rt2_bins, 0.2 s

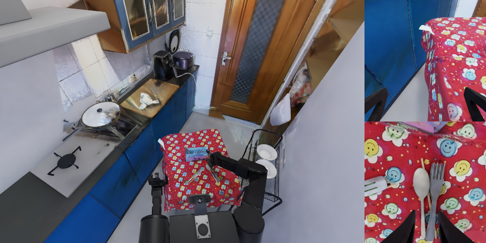R 505 -196 75, 10 5 -99, 33 -94 -1, 29. L 438 241 97, 92 2 -39, 2 -100 0, 99. Camera -116 79 1253, 70 -4 -71, -7 -100 -1

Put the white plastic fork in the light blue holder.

0 127 126 122 126 132 126 180 128 128 128 128 128 128 2
